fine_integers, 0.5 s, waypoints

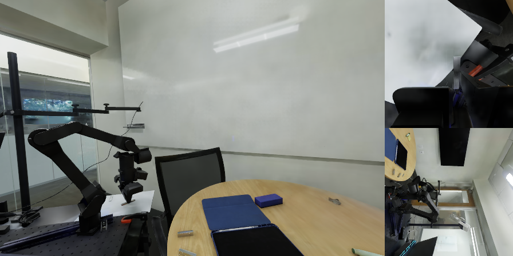R 86 107 97, -3 -1 -100, 72 -69 -1, 7. Camera 433 -491 436, -10 99 -7, 99 10 -4
8595,10705,9748,28870,12336,-447,747

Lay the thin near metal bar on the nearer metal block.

21978,10415,10733,31135,4457,-422,0
